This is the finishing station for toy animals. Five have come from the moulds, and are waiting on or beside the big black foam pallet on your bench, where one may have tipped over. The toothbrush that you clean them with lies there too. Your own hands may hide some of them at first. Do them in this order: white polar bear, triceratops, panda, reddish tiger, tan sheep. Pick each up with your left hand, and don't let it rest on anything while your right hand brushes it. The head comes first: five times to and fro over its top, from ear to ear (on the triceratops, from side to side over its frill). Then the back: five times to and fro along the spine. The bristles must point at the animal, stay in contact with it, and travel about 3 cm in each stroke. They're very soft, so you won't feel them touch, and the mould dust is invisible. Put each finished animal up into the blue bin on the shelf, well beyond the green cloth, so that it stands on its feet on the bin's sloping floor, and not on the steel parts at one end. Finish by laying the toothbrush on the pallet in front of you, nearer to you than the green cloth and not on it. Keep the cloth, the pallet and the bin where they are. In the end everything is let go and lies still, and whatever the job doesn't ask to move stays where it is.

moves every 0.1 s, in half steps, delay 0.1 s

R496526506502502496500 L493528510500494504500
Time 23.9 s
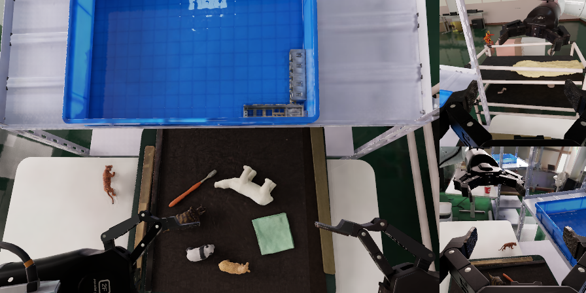C574 R510581238405512528526488596098e608576159 L489582237599507514513507401098e381583175

R493552510501502490500 L483554521498488508500
R491566511501502488500 L479572523497484510500
R491564513503502488500 L479572523496484508500
R489564513501502488500 L479574521496486508500
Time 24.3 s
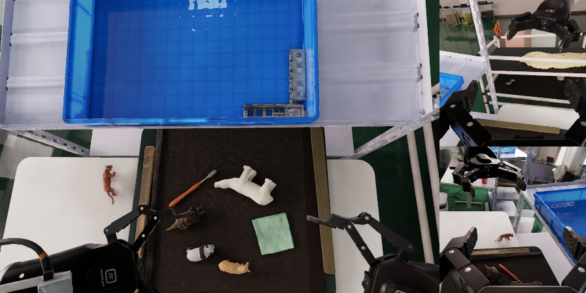C574 R509591241406518530527484595098e607577159 L486591242597512522521508403098e380585171

R492538506502502492500 L487546513496490506500
R492538506502502494500 L487544513496490506500e491498478
R493554512501502490500 L481558519498488508500
R491566513501502488500 L477574523497486510500
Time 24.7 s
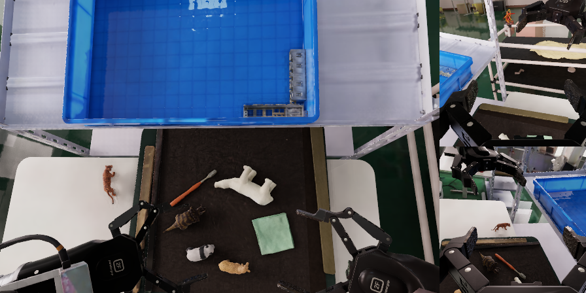C574 R508601243408523531528481594098e606579159 L482602246594517529528508404098e379586166

R492538506502502492500 L487546513498490506500
R492538506502502494500 L487542513498490506500
R493552510503502490500 L483558519498488508500
R491568513501502488500 L479570521496486508500
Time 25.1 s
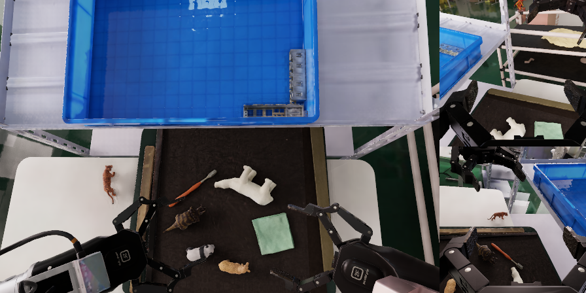C574 R507611245410529533528478594098e605582159 L479613249590522537536509407098e378587162

R492538506502502494500 L489542511498490504500
R492540506502502494500 L489544513498490504500
R493552510503502490500 L485558519498488506500
R491564513501502488500 L481570523496486508500
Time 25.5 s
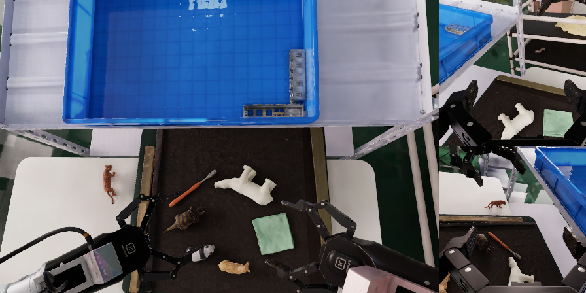C574 R505621247413534535528475593098e603584159 L476623253586527544543511410098e379589158

R492538506502502492500 L489542513498490504500
R492538506502502492460 L491542513498490504460
R493552510501502490460 L485558519498488506460
R491566513501502488460 L483568521498486508460
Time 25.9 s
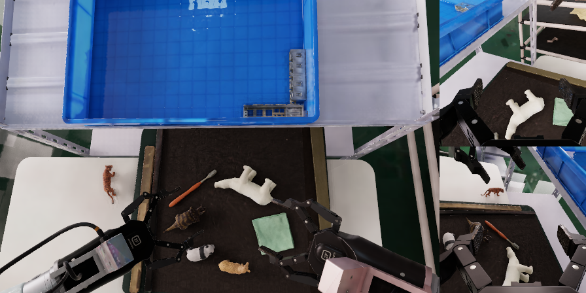C574 R504631249416540537527472592077e602586159 L472634257581531551549512414079e380592155

R492540508502502494473 L491544511498492504465
R494540508502502494485 L493542510498492504478
R493554512501502490493 L485558521496486508489
R491566513501502488500 L483570521496484508500
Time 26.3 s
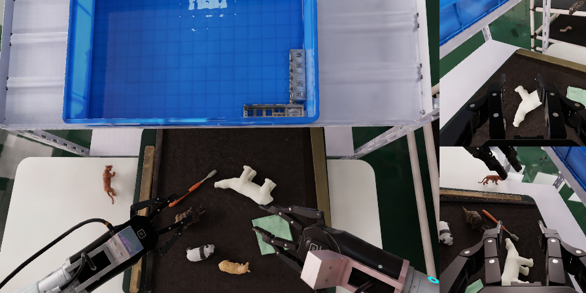C574 R503641251419544539527469591041e599589160 L469645261574536556555514418036e383595153

R494540508502502492500 L493538510500492504500
R494540508502502492500 L491542511498490504500
R493552510503502490500 L483558521498486508500
R490558509501502490500 L485564519498486508500
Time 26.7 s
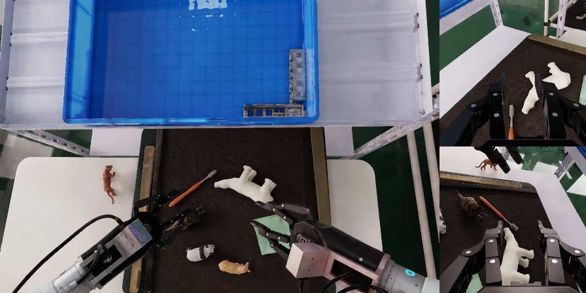C574 R501651253423549541526466590040e596592161 L465655265567540562561517423035e385598151

R494540506502502494500 L493542512498490504500
R494532508502502494500 L495534510498492502500
R496534508502502494500 L493534512498492504500
R496530506502502494500 L493534510498492504500
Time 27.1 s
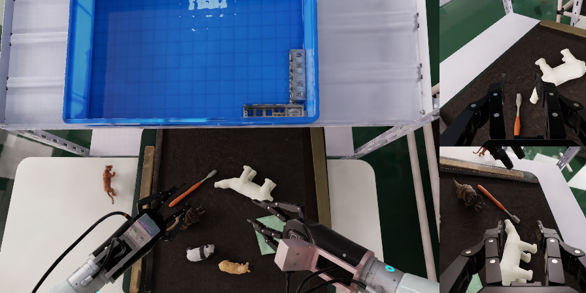C574 R500658255426553542525464590040e594594162 L463663268562542566566519427035e388601151

R496526504 L495524510
R494520502500500496500 L494520508500496502500
R496516502 L498514506
R498512504502500498500 L498512506500496502500
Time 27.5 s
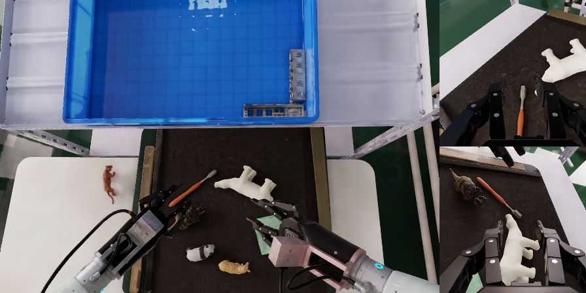C574 R500664256428555543525462589040e592596162 L461669270558545568568520430035e390603151

R498514504 L496514506
R498516502500502496500 L498512506500496502500
R498512504 L498514506
R496504502 L500506504
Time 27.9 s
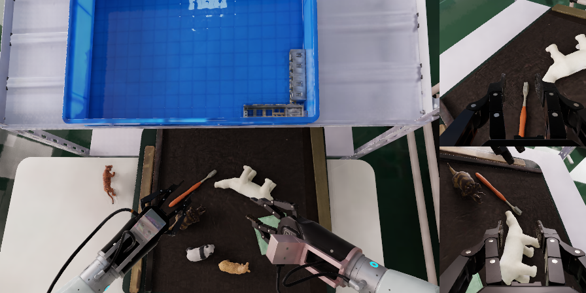C574 R499667256430556544525462589040e591597163 L460672271555546570570521431035e391604151

hold
hold
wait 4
L504496502e498498500
L509486510504500498500e498498504
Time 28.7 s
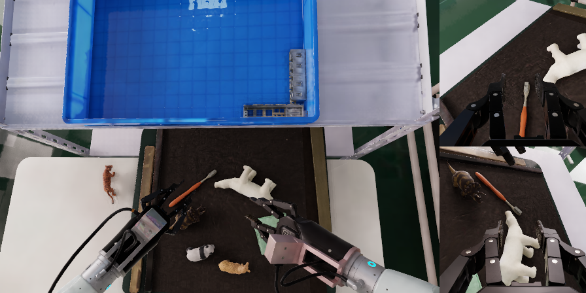C574 R499667257430556544524461589040e591597163 L461673271555546570570521432035e392604151

L515474521508498498500e498498508
L514468531510496497500e501498512
L518460535514496497500e501498516
L514464539512494495500e501498520
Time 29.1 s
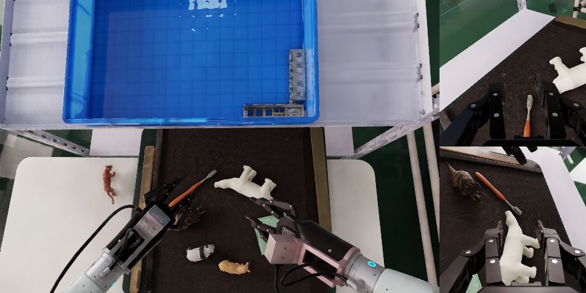C574 R499667257430556544524461589040e591597163 L464667275555540573571523434035e392604153

L508474540508492498500e501498522
L498486542506490502500e501496524
L496500536504490504500e501496526
L491518527498490504500e501496526
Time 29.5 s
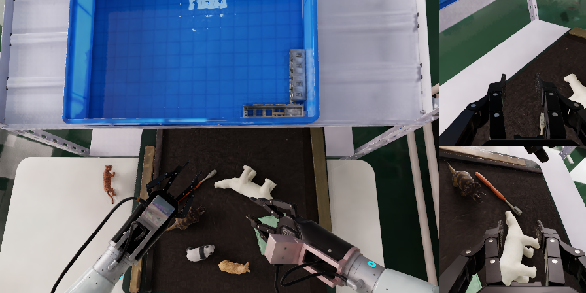C574 R499667257430556544524461589040e591597163 L466663283551535578575527439035e392604157

L487538517492490506500e501496526
L486552507491492511500e501494526
L486560497489494513500e501494524
L485564487487496515500e499494522
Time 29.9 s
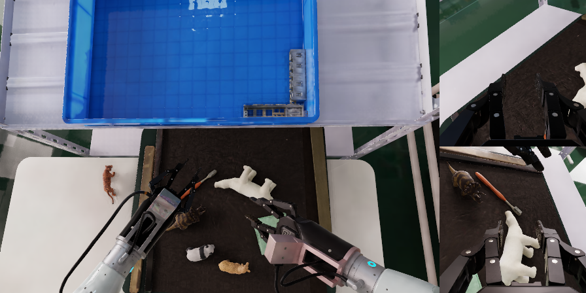C574 R499667257430556544524461589040e591597163 L464672285544542579577528442035e393603161

L485560483487498515500e499494518
L487552481487498511500e501496514
L491540482488500507500e501498510
L495524488492500504500e500498506
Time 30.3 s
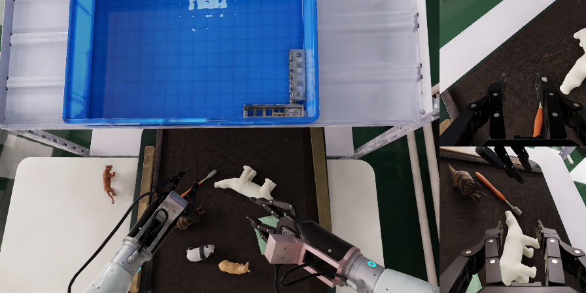C574 R499667257430556544524461589040e591597163 L461684281539554575574529440035e393602165

L496510496e500500502
hold
hold
hold
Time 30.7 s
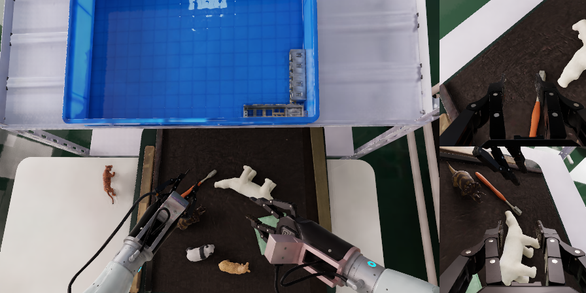C574 R499667257430556544524461589040e591597163 L461686280538556574574529440035e393601167

hold
L498506496492502504500
L498512492484504509500
L488502503481508513500
L484498509477510513500
L477488523479506517500
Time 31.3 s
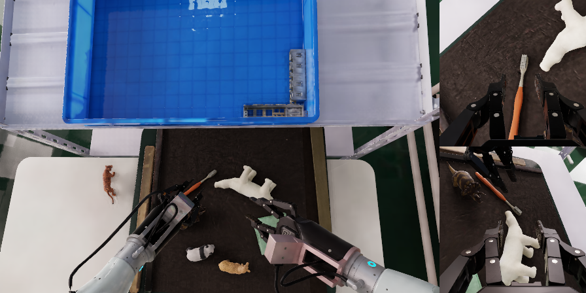C574 R499667257430556544524461589040e591597163 L463693273539569561570522432035e390592178

L478482533483504521500
L491486525481504521500
L499490520479504519500
L503484526491504511500
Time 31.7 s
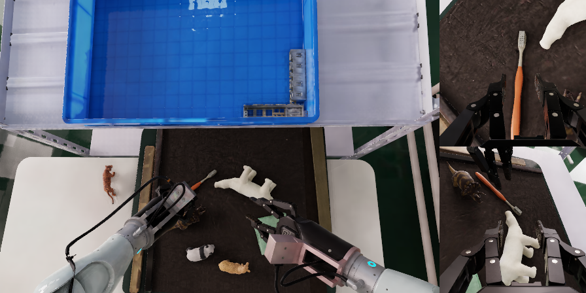C574 R499667257430556544524461589040e591597163 L458696272529584545565517426035e394577197

L505486526492504508500
L498504502483504511500
L500500506485504511500
L505496514486502509500
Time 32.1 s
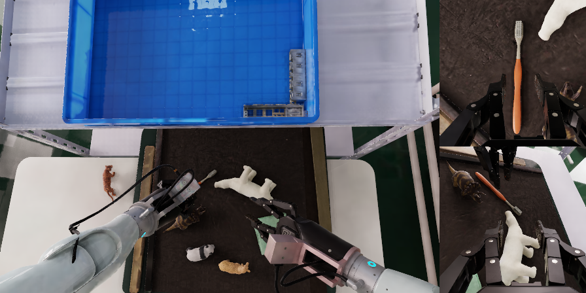C574 R499667257430556544524461589040e591597163 L458696272524591534561514422035e403569208

L500508502483502511500
L500508500483502511500
L506502502490502505500
L506500504
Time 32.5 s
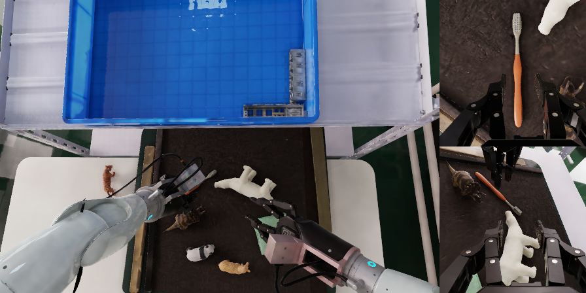C574 R499667257430556544524461589040e591597163 L457697272518596523558509419035e413568213

hold
hold
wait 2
L500506500
L500512502
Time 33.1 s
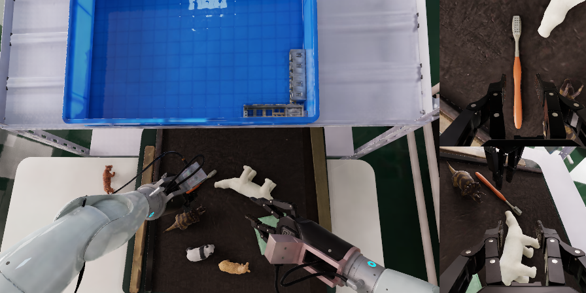C574 R499667257430556544524461589040e591597163 L458697272518596523558508419035e415568213

L500516502
L502516500
L502516502
L504514502
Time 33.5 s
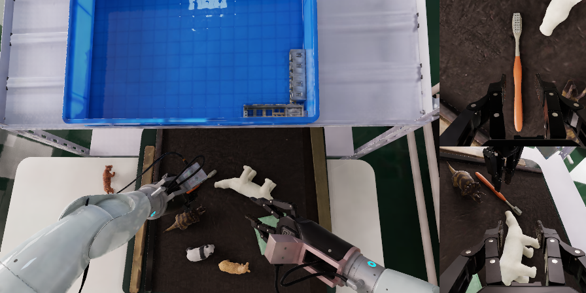C574 R499667257430556544524461589040e591597163 L457700272518596522558508419035e416570213

L502510502
L502510502
L502512504
L502514504
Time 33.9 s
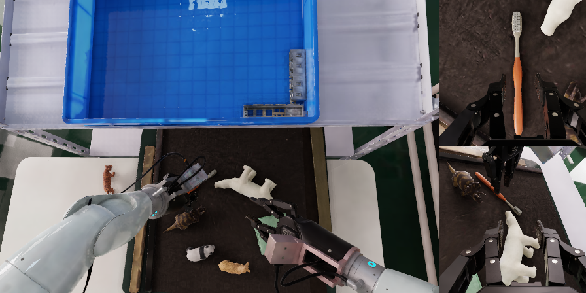C574 R499667257430556544524461589040e591597163 L457702273518596522558508419035e418572213

L504514504
L502516504
L504516502
L502516502
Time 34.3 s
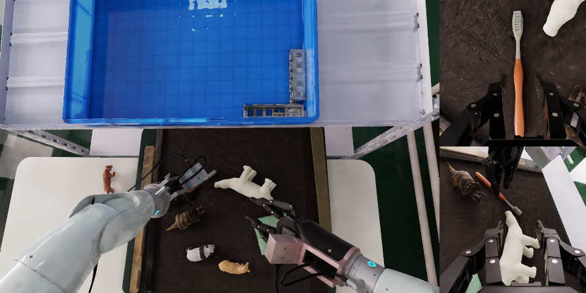C574 R499667257430556544524461589040e591597163 L457705273518596523558508419035e420575212

L502514502
L502516504
L502512502
L502510500
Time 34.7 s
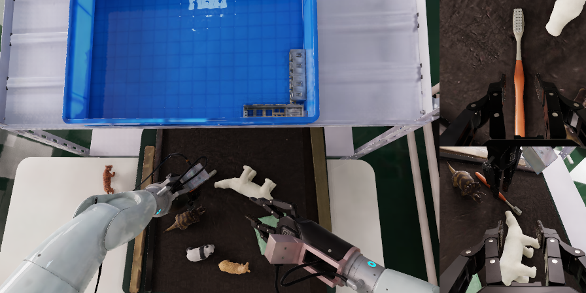C574 R499667257430556544524461589040e591597163 L458708273518596523558508419035e422578212

L502508502
L502510502
L502510502
L500500500
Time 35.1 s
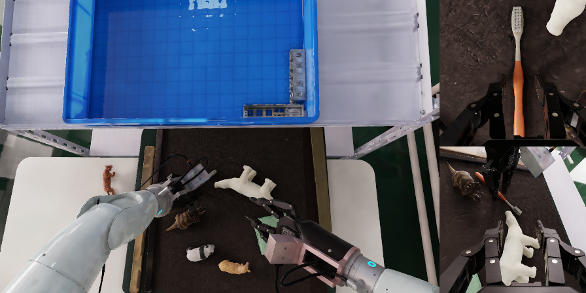C574 R499667257430556544524461589040e591597163 L458710273518596522558508419035e423579212

L500500500
hold
hold
L500500500500500500465
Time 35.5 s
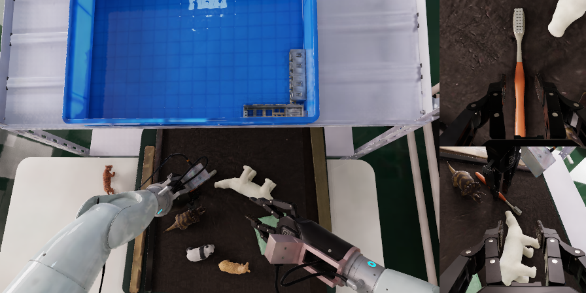C574 R499667257430556544524461589040e591597163 L458710274518596523558508419035e423579212

L500500500500500500465
L498496502500502500477
L498496502500500500489
L500496500500498500489
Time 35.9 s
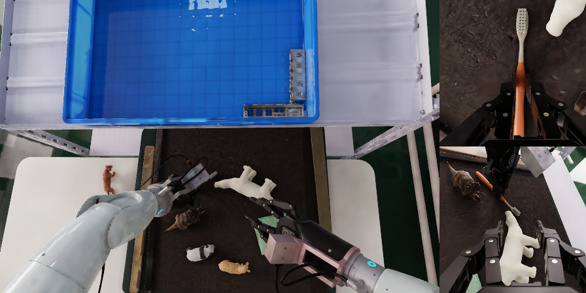C574 R499667257430556544524461589040e591597163 L458710273518596522558508419012e423579212

L498498504502500500489
L496498506
L494498504
L496500502
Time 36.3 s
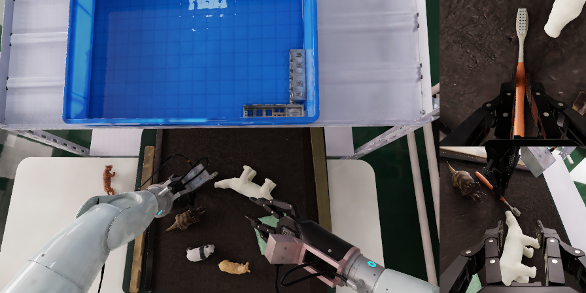C574 R499667257430556544524461589040e591597163 L458709273519596522558508419012e423579212

L496500502e506504500
hold
Le508502502
Le508502502
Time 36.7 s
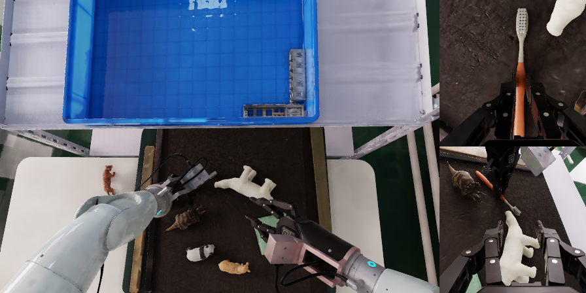C574 R499667257430556544524461589040e591597163 L458709273518596523558508419012e422579211

Le510502501
Le510502501
Le510504501
Le510504501
Le510504501
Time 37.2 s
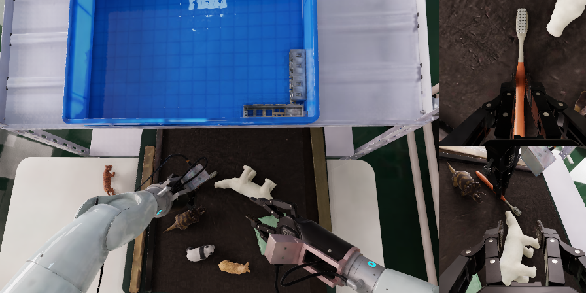C574 R499667257430556544524461589040e591597163 L458709274518596523558509419012e422578212

Le510504501
Le510504501
L500474500498488498490
L500448500498478496490
L498430508502474494490
L495424510504468492490
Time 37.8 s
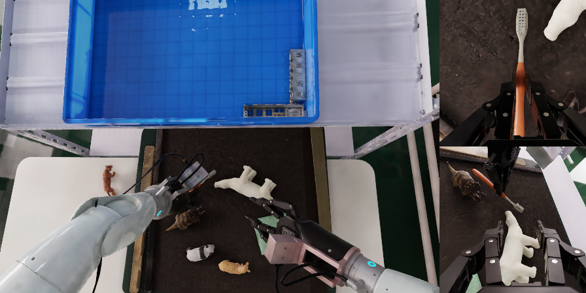C574 R499667257430556544524461589040e591597163 L458705272518596523565506425012e419575212

L493438510504466492490
L493454512502466492490
L494472508502466492490
L494482506502466494490
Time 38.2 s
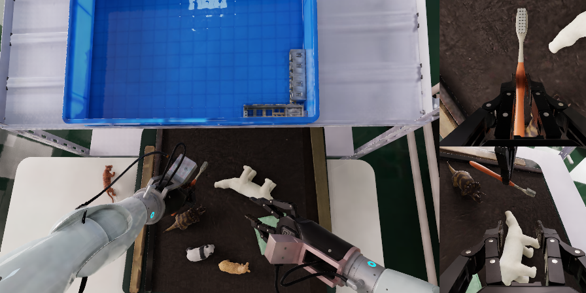C574 R499667257430556544524461589040e591597163 L457693274517594529586501448012e411565213

L496488502500466492490
L496486502500466492490e485506491
L492488502502464494490e485510491
L494494496500464492490
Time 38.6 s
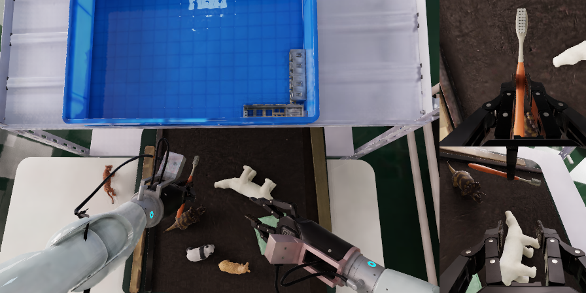C574 R499667257430556544524461589040e591597163 L456690275514593534596495474012e408564212

L496494492498466492490
L494490498500464492490
L496490500500466492490
L496492498500466492490
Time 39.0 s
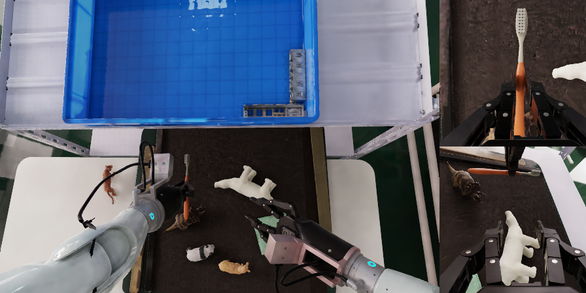C574 R499667257430556544524461589040e591597163 L455688275510593536599489502012e407565211

L494492500500464492490
L496492498500464492490
L496492498500464494490
L500492498498466492490
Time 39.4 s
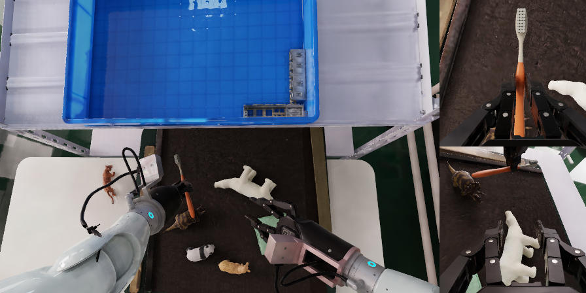C574 R499667257430556544524461589040e591597163 L453686275505592538594482530012e407566211

L500492498498466492490
L498490500500464492490
L500490500500464492490
L500490500500464492490
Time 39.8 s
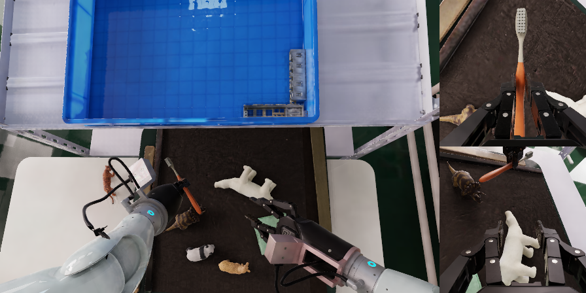C574 R499667257430556544524461589040e591597163 L452684275500593538580477555012e409568211

L498490502502466492490
L500490500502466492490e514516501
R472504510 L500492498500464492490e518516503
R445508519 L500494498498466492490
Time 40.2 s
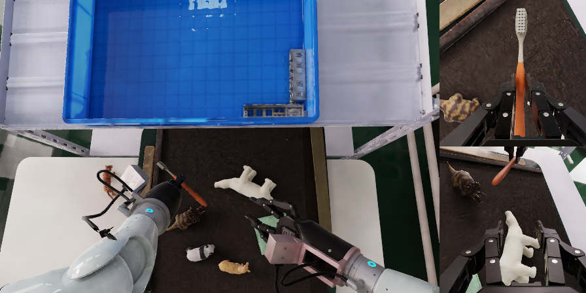C574 R498667257430557544525462589040e590597163 L451682275496592538560472575012e411569212

R455504515 L502496500498480496490
R459506514 L502496500500484498490
R447510521 L500494502500480496490
R431506522502500498500 L500492502500480496490
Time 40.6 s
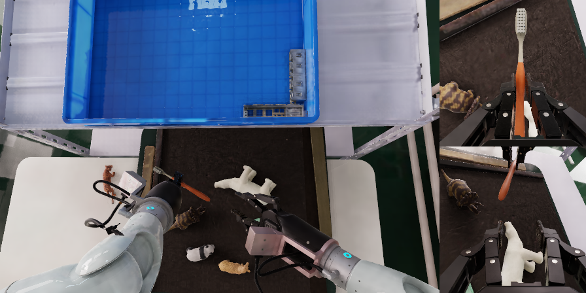C574 R488669260430557544525462589040e584599168 L451681275493593536545471584012e414570212

R453504517 L500494502500484496490
R463502512 L502494504502488496490
R465502514 L500494502502488498490
R467504512 L500496500500490498490
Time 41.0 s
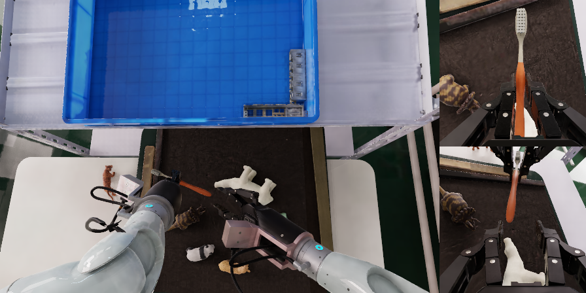C574 R478670264431557544525461589040e578601173 L450680275491593535534470589012e415570213

R472504510 L502498500500492498490
R478504507 L500498502500492498490
R482500507 L502498502500494500490
R486502507 L502498502500494500490
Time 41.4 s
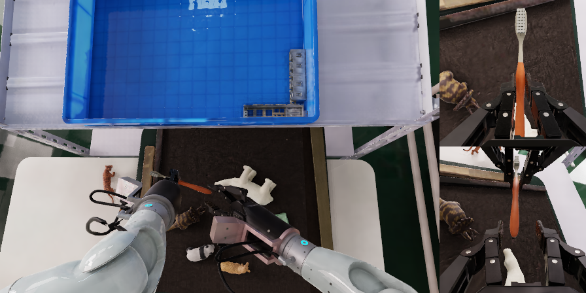C574 R473671265431557544524461589040e573602175 L450680275490593535528469591012e416570213

R488502507 L502498502
R486502505e499492514 L500496502500496498490
R486502505e501490514 L500496502500494498490
R494500504 L498496504
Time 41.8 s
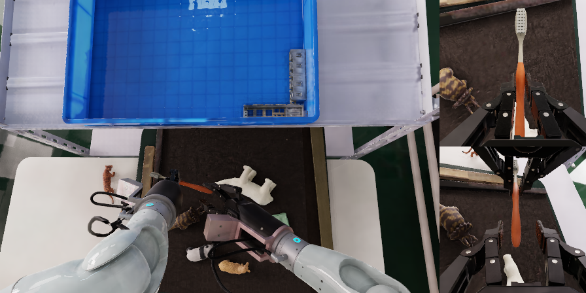C574 R470671266431557544524461589040e572602177 L450680275490593534525469592012e417570213

hold
L502498502
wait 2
R488510507500500500490
R481518511502498500490
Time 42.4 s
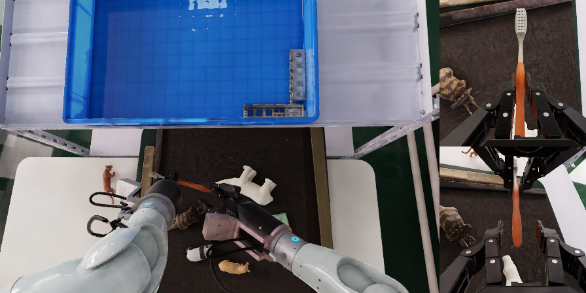C574 R470671267431557544524461589040e572601178 L450679275489594534523469592012e417570214

R482514507500498500493
R486510507
R486510509
R486512507
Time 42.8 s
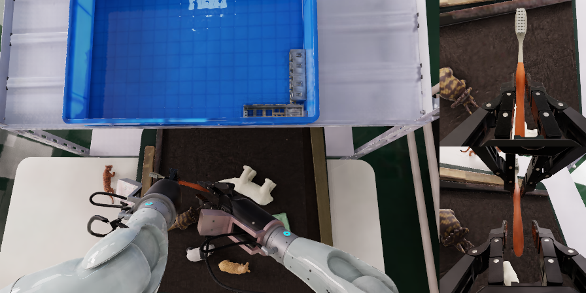C574 R467674269431557544523460589030e567602180 L450679275489594534523469592012e417570214

R488508507
R490506507502500500500e495492512
R490506509e497490514
R492510508
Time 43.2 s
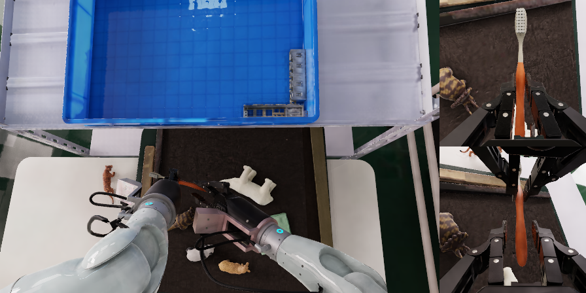C574 R463676270431557544523460589030e564602182 L450679275489594534523469592012e417570214

R494506504
R496500500500498500470
R500500502500500500470
R500500500500500500482
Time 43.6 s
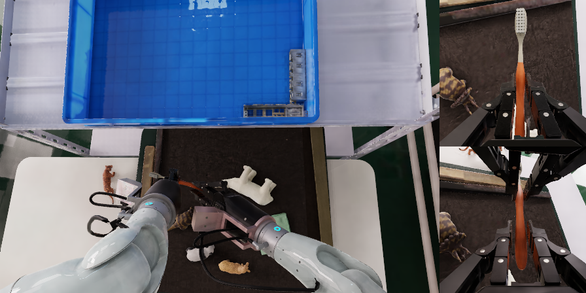C574 R463678271431557544523459589015e563601183 L450679275489593534523469592012e417570214

R500500498500500500488
R500500498500500500488
R500500498500500500488
hold
